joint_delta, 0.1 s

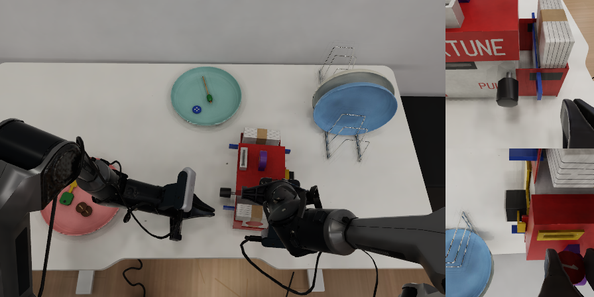R joints 57 95 -34 -74 34 -55, 258 -125 161, 61 -3 -79, 7 100 2, 27. L joints -23 127 -40 75 -56 -6, 221 15 86, -7 -85 -53, -100 8 0, 3. Camera -2 1 854, 44 -2 -90, -1 -100 2

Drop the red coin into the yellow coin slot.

R504519497476512529494 L500500500500500500501
